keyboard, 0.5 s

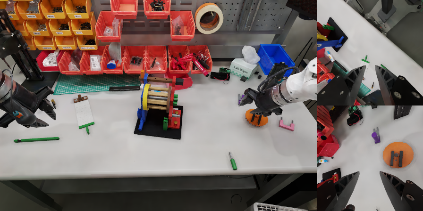R 349 568 491, -24 87 42, 84 41 -36, 50. L -333 454 351, 17 96 21, -74 26 -61, 22. Camera 672, 0 74 67, 100 0 0

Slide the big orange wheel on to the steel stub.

R> d48 f15 w5 k8 e5 l13
